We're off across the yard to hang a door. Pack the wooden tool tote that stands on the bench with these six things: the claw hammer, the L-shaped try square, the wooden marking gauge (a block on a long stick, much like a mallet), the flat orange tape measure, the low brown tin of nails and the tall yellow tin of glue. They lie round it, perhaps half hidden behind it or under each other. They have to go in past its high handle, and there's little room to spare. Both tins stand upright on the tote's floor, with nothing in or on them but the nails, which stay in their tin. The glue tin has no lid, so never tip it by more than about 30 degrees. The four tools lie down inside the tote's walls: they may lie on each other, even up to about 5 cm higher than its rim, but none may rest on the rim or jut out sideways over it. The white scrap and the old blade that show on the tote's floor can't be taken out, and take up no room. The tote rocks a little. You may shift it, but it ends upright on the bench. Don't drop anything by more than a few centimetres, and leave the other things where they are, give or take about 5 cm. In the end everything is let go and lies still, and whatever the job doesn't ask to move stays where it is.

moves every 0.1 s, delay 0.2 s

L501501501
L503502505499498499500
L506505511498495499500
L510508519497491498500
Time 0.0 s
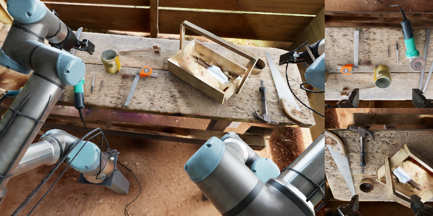C560 R630636382505586550400501509088 L420641398503589546400499508088

L515511527495487497500
L519515535494484496500
L524520542493480495500
L529526548493477495500
L534532553492474495500
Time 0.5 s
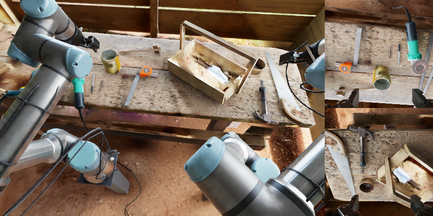C560 R630636382505586550400501509088 L424645405500591542400502496088

L538538557492471496500
L542545559492469497500
L546551561492467498500
L549558561493465499500
L551564561494464500500
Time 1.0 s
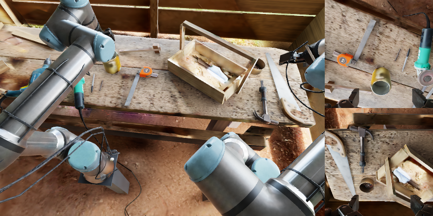C560 R630636382505586550400501509088 L437657422492595531407504464088

L553571559495463501500
L554576556496463502500
L554581552497463503500
L553584548499464504500
L552587543500465505500
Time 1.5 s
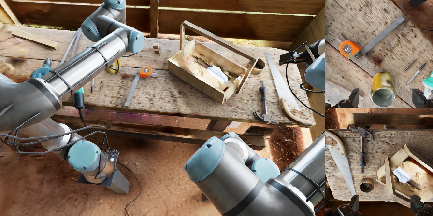C560 R630636382505586550400501509088 L451676438482596522424500435088

L549588538501467505500
L546587532502469506500
L543584527503471506500
L539580522503473506500
L534574518504476506500
